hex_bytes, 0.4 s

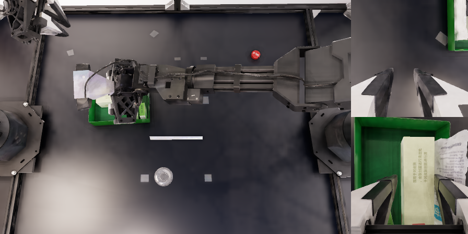R -171 632 235, -49 86 14, -7 -20 98, 39. L -268 519 367, 43 90 0, 0 0 -100, 21. Camera 693, -1 96 27, 100 1 0

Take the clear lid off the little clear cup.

8DE8316537FA81080F5CF80080080080080080093E
